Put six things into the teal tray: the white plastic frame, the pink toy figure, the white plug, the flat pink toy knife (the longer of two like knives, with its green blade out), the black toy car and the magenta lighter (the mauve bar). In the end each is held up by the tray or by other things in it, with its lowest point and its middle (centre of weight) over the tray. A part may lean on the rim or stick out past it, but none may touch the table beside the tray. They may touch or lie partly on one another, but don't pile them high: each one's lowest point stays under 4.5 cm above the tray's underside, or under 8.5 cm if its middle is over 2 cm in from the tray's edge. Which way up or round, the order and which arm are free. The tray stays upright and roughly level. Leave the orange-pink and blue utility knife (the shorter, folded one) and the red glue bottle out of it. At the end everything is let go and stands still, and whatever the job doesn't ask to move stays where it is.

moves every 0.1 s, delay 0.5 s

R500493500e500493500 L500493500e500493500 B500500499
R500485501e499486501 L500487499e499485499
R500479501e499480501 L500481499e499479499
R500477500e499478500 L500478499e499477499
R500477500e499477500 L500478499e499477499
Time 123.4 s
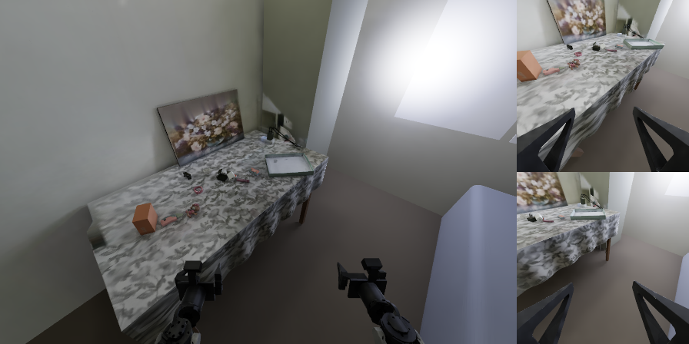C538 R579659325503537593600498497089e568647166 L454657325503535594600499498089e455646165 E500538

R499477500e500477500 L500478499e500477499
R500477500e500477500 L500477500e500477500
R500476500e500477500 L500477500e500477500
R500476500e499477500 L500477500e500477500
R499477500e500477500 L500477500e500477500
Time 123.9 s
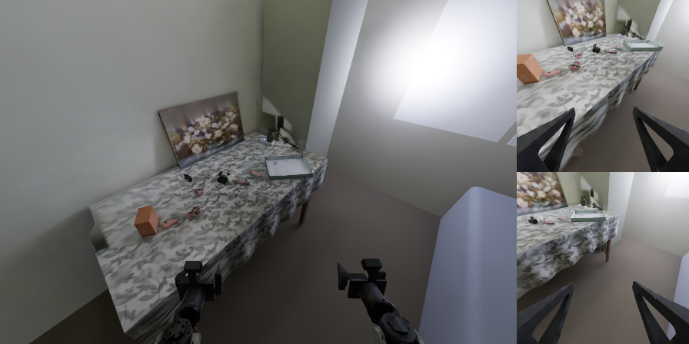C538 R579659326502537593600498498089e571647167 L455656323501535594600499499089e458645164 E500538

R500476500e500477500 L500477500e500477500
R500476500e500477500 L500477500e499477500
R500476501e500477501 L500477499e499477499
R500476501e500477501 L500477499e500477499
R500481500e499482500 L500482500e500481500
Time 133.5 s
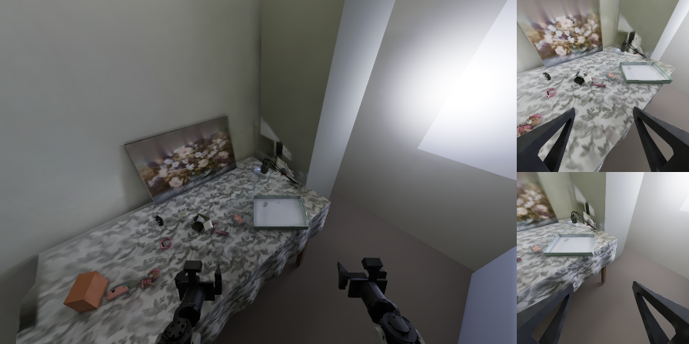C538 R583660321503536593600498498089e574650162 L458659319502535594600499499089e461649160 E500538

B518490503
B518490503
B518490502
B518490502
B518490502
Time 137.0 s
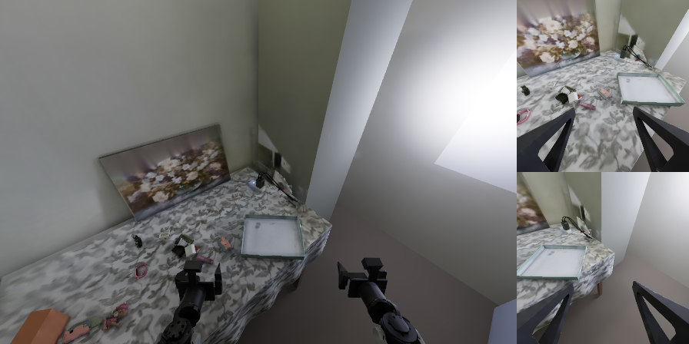C538 R580660328501536593600498499089e573650169 L456659325500535594600499500089e460648165 E500538

B518490503
B518490502
B518490502
B518490502
B518490503
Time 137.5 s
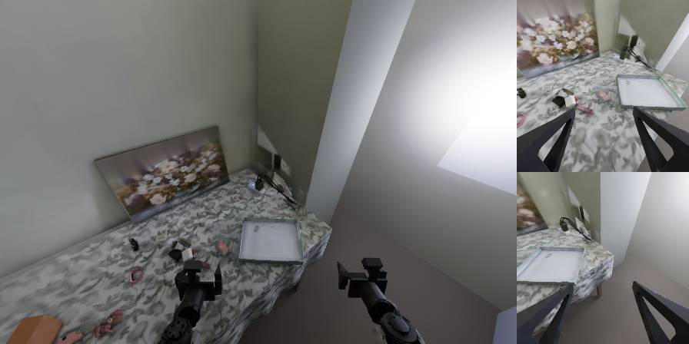C538 R577655327501536593600498499089e570645168 L452654324500535594600499500089e457643164 E500538

B518490503
B518489502
B518489502
B518489502
B518490503
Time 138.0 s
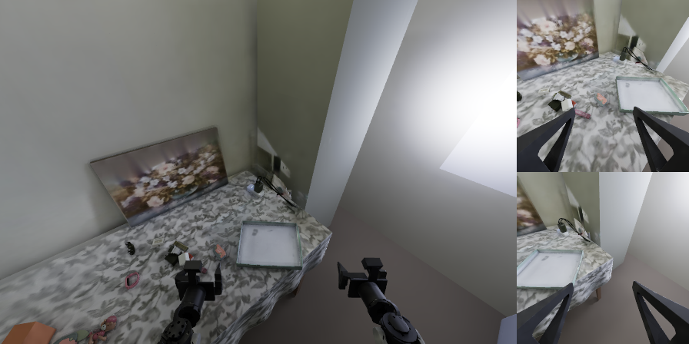C538 R580660329502536593600498499089e572649170 L456658326501535594600499499089e459648167 E500538

B518490503
B518490503
B518490502
B518489502
B518489503
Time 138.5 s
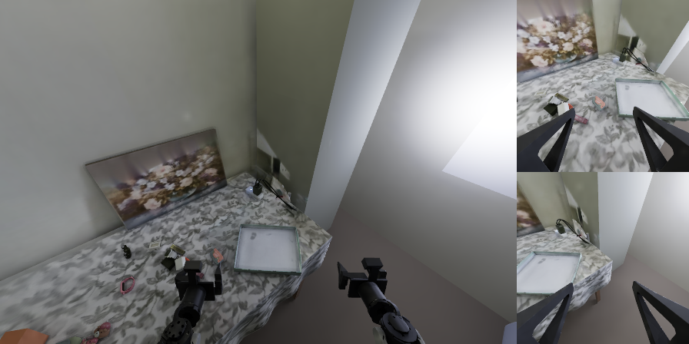C538 R582663326503536593600498498089e572652167 L457662324502535594600499498089e459651165 E500538

B518489503
B518490503
B518490503
B518490502
B518490502
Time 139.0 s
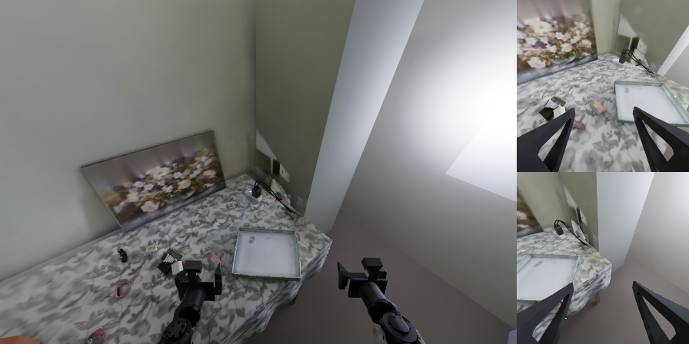C538 R580660333502536593600498498089e572649174 L455659330501535594600499499089e459648171 E500538

B518489502
B518489503
B518489503
B518490503
B514492502
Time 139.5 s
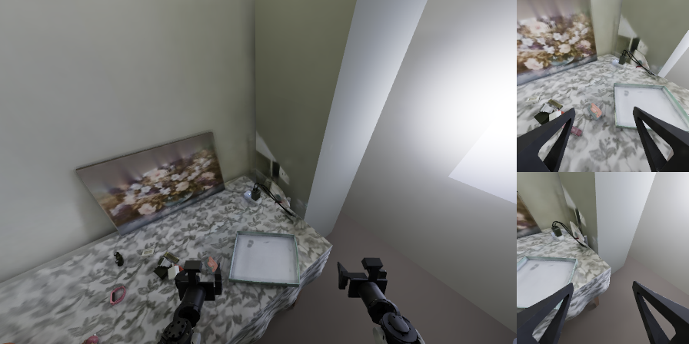C537 R578656324502536593600498498089e570645165 L454655321501535594600499499089e457644162 E500538

B509495501
B505497500
hold
hold
E500611
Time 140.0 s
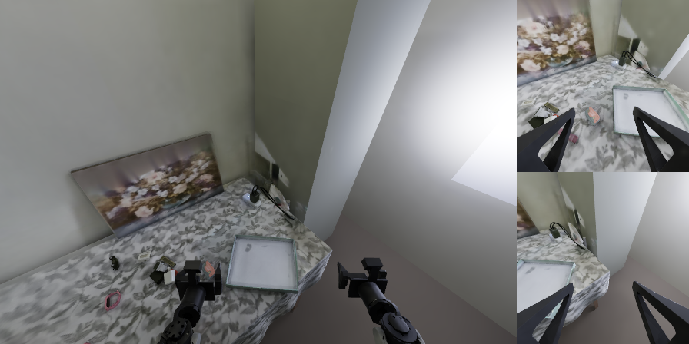C538 R579659326502536593600498498089e571649167 L455658324501535594600499499089e458647164 E500538

E500612
E500571
E500515
hold
hold
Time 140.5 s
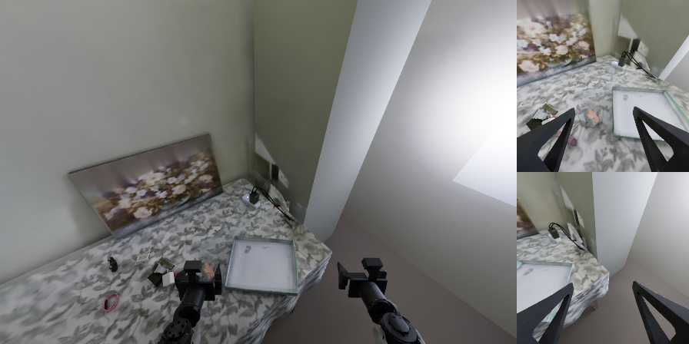C538 R580657328501536593600498499089e573646169 L456656325501535594600499500089e460645165 E500538

L490502495
L479505489499500500500
L466509482495501500500
L459513476492503501500
L452515473488505501500
L448517470485505502500
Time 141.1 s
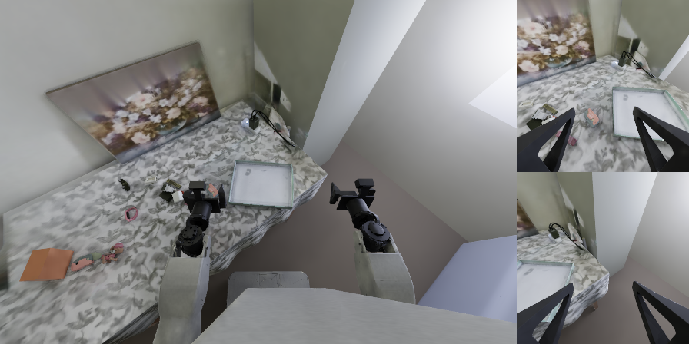C560 R579651327501536593600498499089e572641168 L455650323501535594600498500089e458639163 E500560

L445517469484505502500
L446517469485506502500
L446517469485506502500
L444520468484506504500
L445519468484506504500
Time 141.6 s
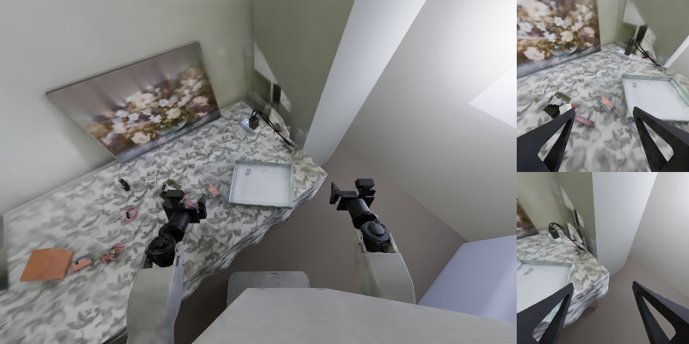C560 R579651327501536593600498499089e572641168 L436656314504547588600497497089e448635158 E500560

L445518469484506503500
L443518469484505504500
L443518469484506504500
L443518468484506504500
L443518468484506505500e464472505
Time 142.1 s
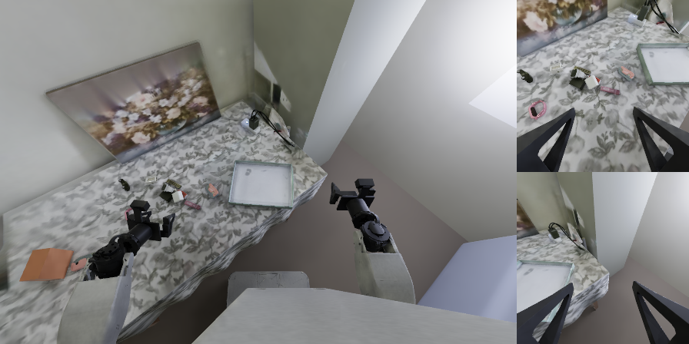C560 R579651327501536593600498499089e572641168 L409664299510567573599498488089e425625152 E500560

L443518469484506506500e471477508
L443519471485505506500
L452520476490503503500
L457519481493503503500e489494509
L474520491497502501500e503511509
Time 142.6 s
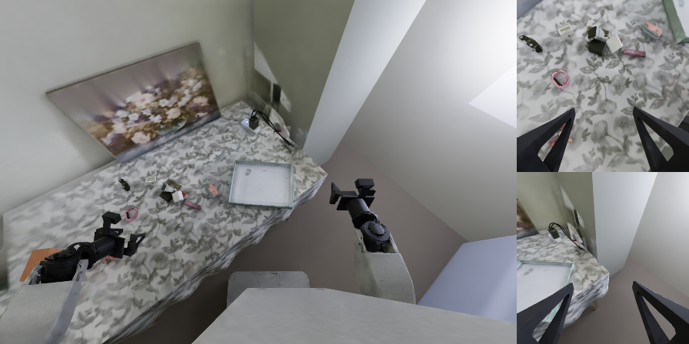C560 R579651327501536593600498499089e572641168 L382673283513585551598499478089e402610151 E500560

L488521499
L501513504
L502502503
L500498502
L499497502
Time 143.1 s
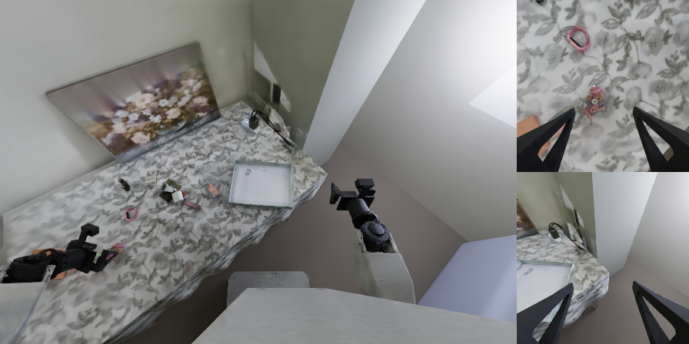C560 R579651327501536593600498499089e572641168 L357683270508594533596501472089e391602155 E500560

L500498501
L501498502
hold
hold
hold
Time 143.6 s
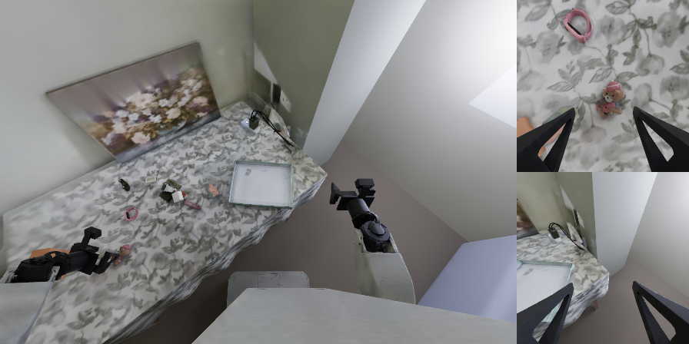C560 R579651327501536593600498499089e572641168 L356689269509594532596500472089e393606157 E500560

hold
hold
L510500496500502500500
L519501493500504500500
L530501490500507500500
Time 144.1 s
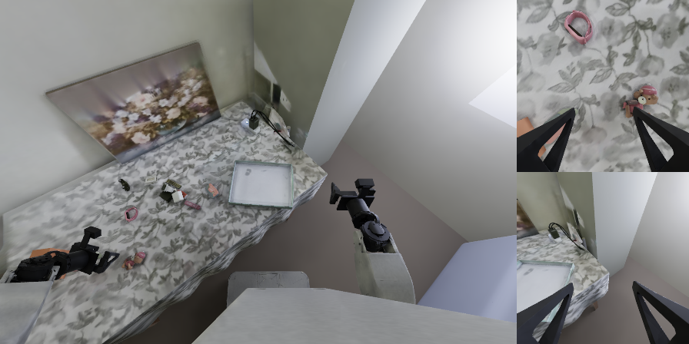C560 R579651327501536593600498499089e572641168 L356689270509594532596500472089e393606157 E500560

L533504485499509501500e520506485
L537508484499510500500e524510486
L537510487500509499500
L527507493500506499500
L512510500500504501500e514513501
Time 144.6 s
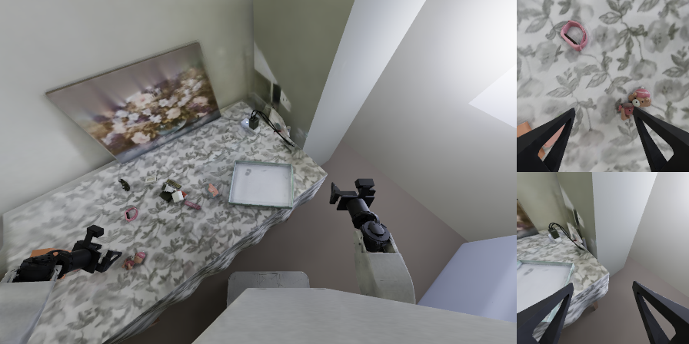C560 R579651327501536593600498499089e572641168 L359687271510593534595500469089e393606156 E500560

L504513503e517520506
L505516506
L507510504
L502507503
L500507502e512513506
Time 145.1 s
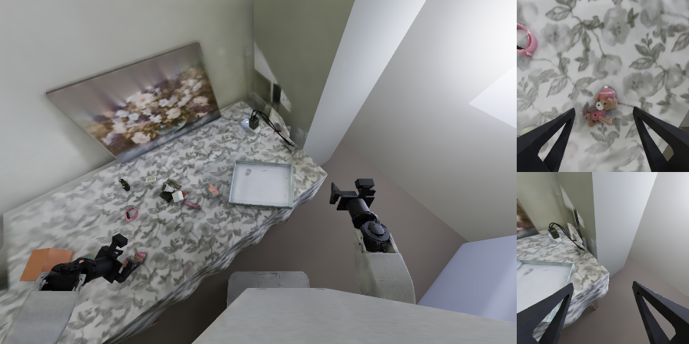C560 R579651327501536593600498499089e572641168 L377692265516594530589499454089e402609151 E500560

L498508503e514515507
L503507505
L502505503
L501505501
L500506502e509509505
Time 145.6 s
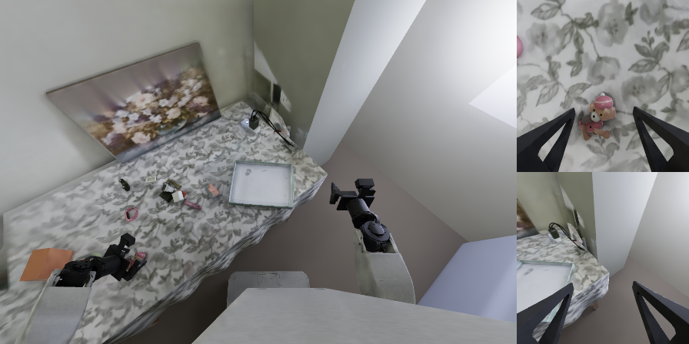C560 R579651327501536593600498499089e572641168 L379698266516594530588500453089e406614153 E500560

L500505503e510510506
L502503503500500499460
L502501500500499499460
L500499500500500500460
L499499499500500500460
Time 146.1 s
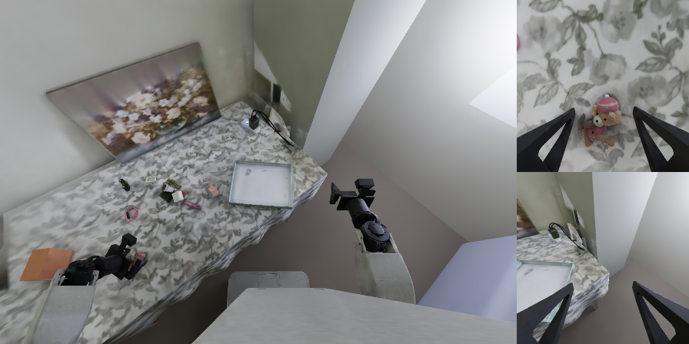C560 R579651327501536593600498499089e572641168 L378701267515594531589501454089e410619154 E500560

L499499499500500500460
L499499499500500500460
L500499499500500500460
hold
hold
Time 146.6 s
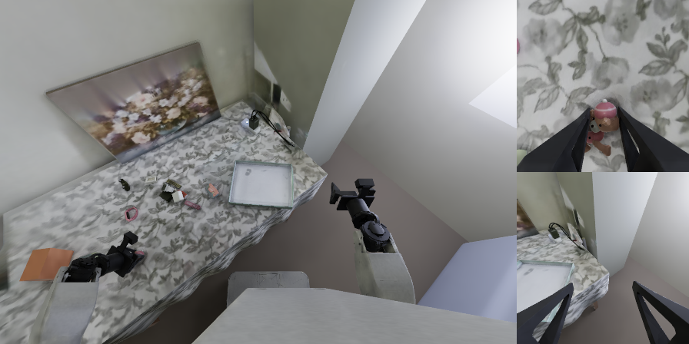C560 R579651327501536593600498499089e572641168 L378702269515594531589501454042e412621156 E500560

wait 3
L500490500
L500481500
L502469499
L501460501
L513456510500503501490e499496498
L525457517499505501490e498500504
L542470529500509501490
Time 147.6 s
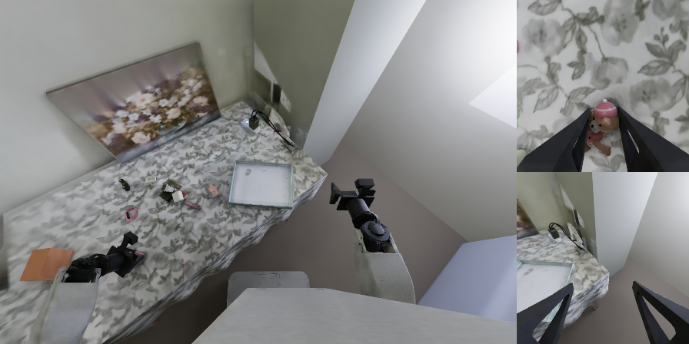C560 R579651327501536593600498499089e572641168 L379701269516594531588500453042e412621156 E500560

L555481539501513499490
L557491542501516500490
L551491544501515501490
L550492544501515502490e487514543
L550491546502515501490e489515547
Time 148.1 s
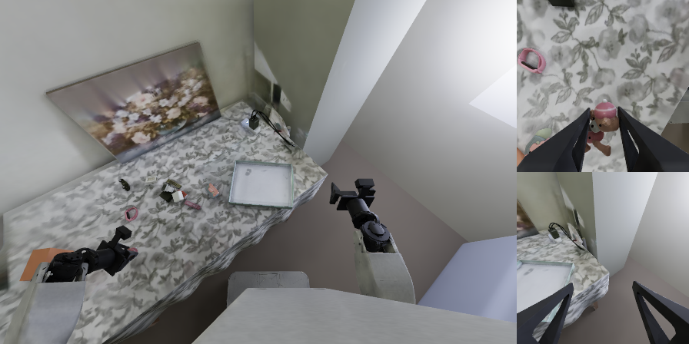C560 R579651327501536593600498499089e572641168 L385683271516594529587501450042e410618155 E500560

L552492547502515501490
L555492545501515500490
L551491546502515501490
L554492549502516501490e502516563
L559493552502517501490e509518569
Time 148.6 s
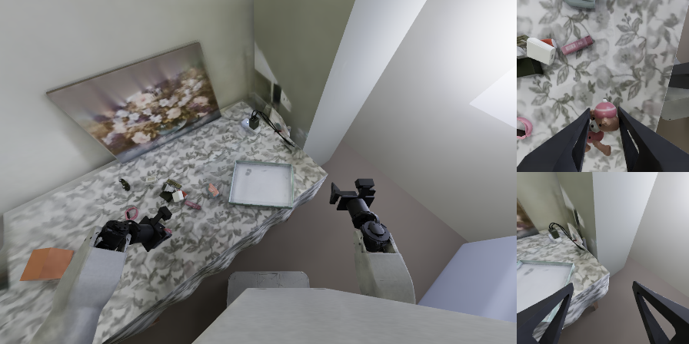C560 R579651327501536593600498499089e572641168 L413682289524594523570499429042e403623169 E500560

L566493555502518501490e515519576
L574493558501520501490e521519582
L579492563502522501490e528518589
L587491567502524500490e535517596
L594491571502526500490e542514603
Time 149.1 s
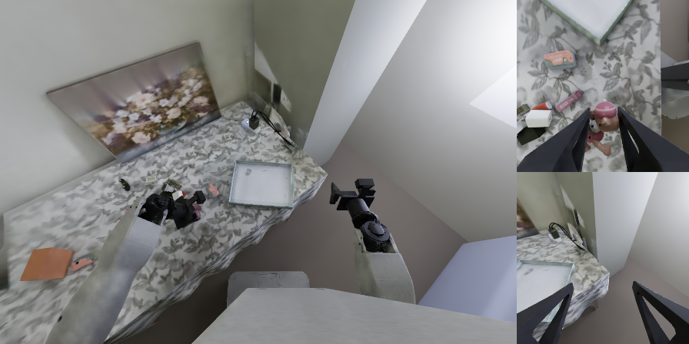C560 R579651327501536593600498499089e572641168 L438681306530594517552499415042e401629190 E500560

L600491575502527500490e549510609
L605490579502529501490e555505615
L611489582502530501490e562499620
L616488585502532501490e569492624
L620492587502532502490e577487625
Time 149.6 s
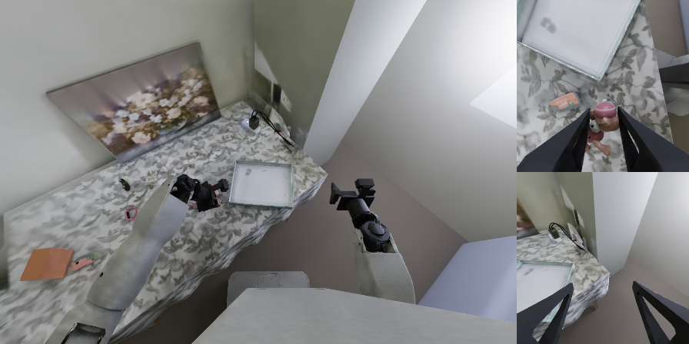C560 R579651327501536593600498499089e572641168 L458682320533594511535499406042e406635211 E500560

L623496589503532502490e586481625
L614511582503528502490e587480611
L604526574503525502490e587480597
L584535560503520502490e577483576
L564541545502514502490e564486555
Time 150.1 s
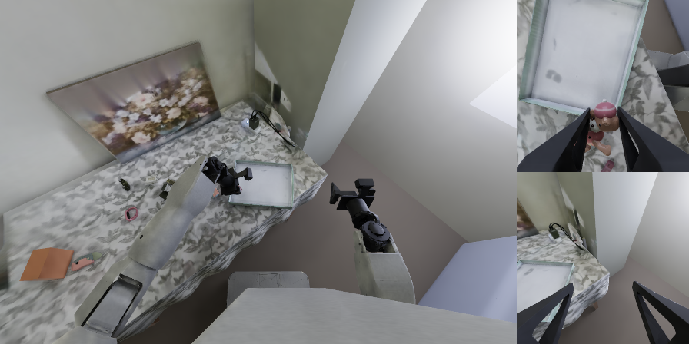C560 R579651327501536593600498499089e572641168 L479683335536593504515498401042e417637234 E500560

L543534530502509501490e547490535
L521523515501504500490e527494517
L508508504
L495503503
L495500503
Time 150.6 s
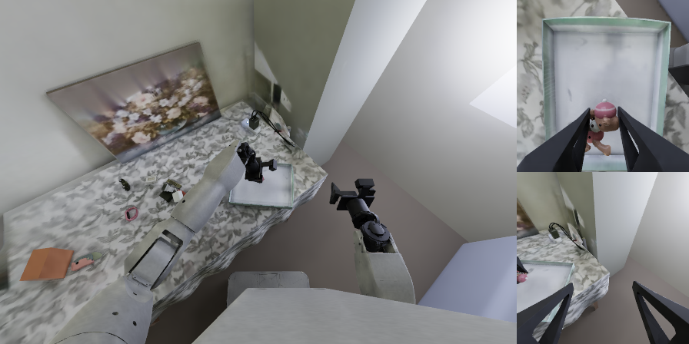C560 R579651327501536593600498499089e572641168 L504692353535594496492499400042e435636257 E500560

L497498503
L498498502
L498498502
L498498501
L498498501
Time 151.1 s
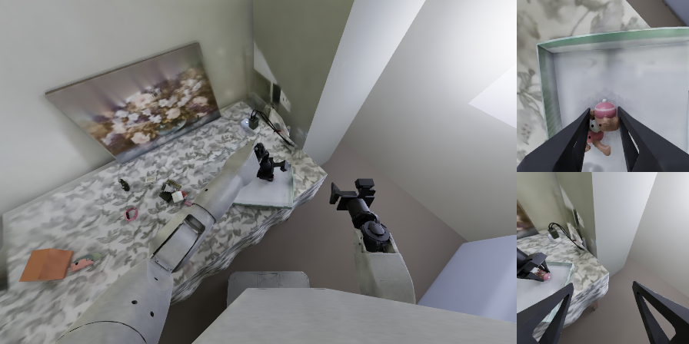C560 R579651327501536593600498499089e572641168 L515700358534594495485500401042e447634265 E500560

hold
hold
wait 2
L500499500500500500520
L500499500500500500520
L500499500500500500519
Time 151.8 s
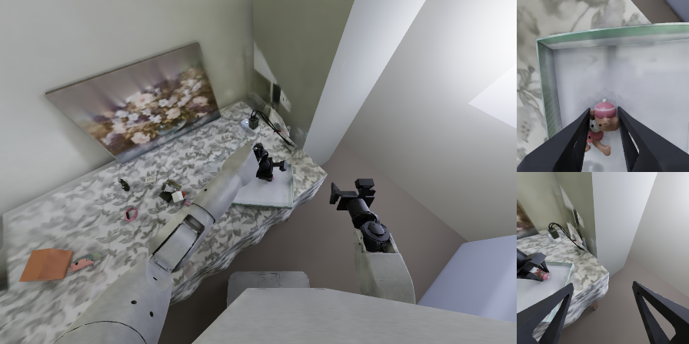C560 R579651327501536593600498499089e572641168 L514700358534594495486500401042e446634265 E500560

hold
hold
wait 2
L500486500
L500473500
L492458498
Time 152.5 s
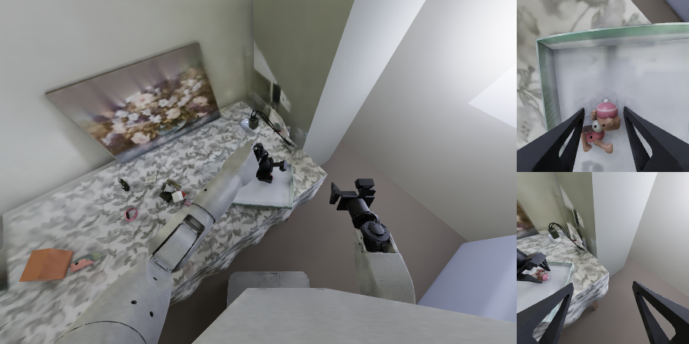C560 R579651327501536593600498499089e572641168 L514700358534594495486500401060e446634265 E500560

L485451495500499501500
L461461485501497502500
L443477475501496503500
L430494467500495505500
L426508460498494507500e435492461
L430509459498494506500e438487461
L431503461499494505500e441484460
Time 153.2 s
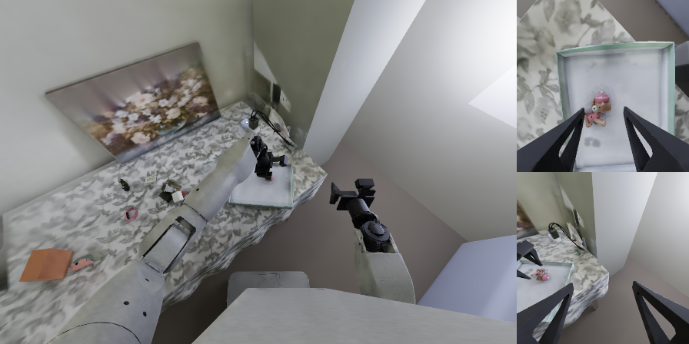C560 R579651327501536593600498499089e572641168 L511685357534594496486501401060e439633263 E500560

L428500462500494506500e443481457
L424501462499493506500e444477455
L423503460499493507500e447474454
L426504459498494506500e451472454
L428505458498494506500
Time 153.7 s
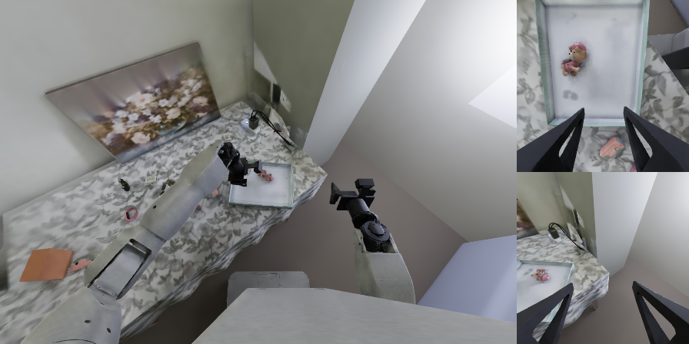C560 R579651327501536593600498499089e572641168 L482681343528596499495500400060e413630249 E500560

L432504459498494506500
L437504462498495506506
L458504472498497504506
L461504474498497504500
L473500483499498502500
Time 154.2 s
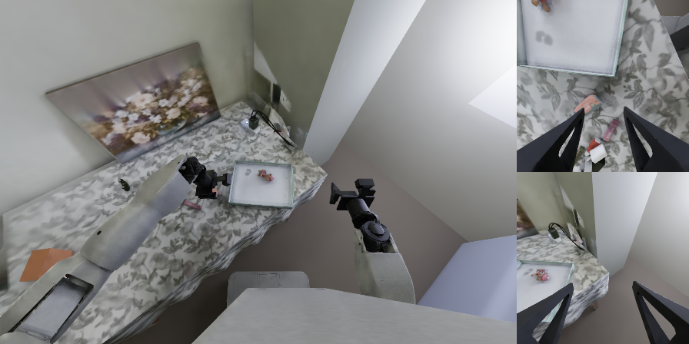C560 R579651327501536593600498499089e572641168 L449681328521598502506501400060e391621230 E500560

L468501478498498502500
L470501481498498502500
L465503476498497503500
L471502481499498503500
L466502478498498503500
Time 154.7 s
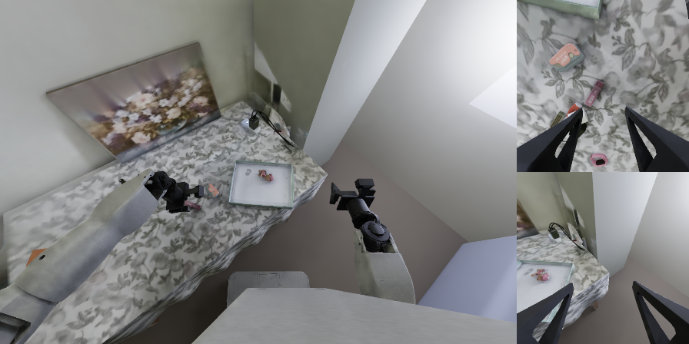C560 R579651327501536593600498499089e572641168 L425681315514599503514501401065e377608215 E500560

L470502479498498502500
L468503477498497502500
L470503479498498502500
L469503477497498503505
L469503477498498503505
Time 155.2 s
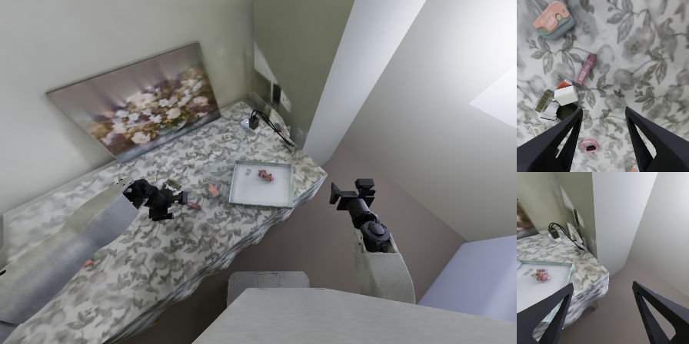C560 R579651327501536593600498499089e572641168 L410681308510599503519501402065e370599207 E500560

L469503478498498502500
L469504477497498502500
L479505481497498502500
L467504475498497503500
L450502469498495503500
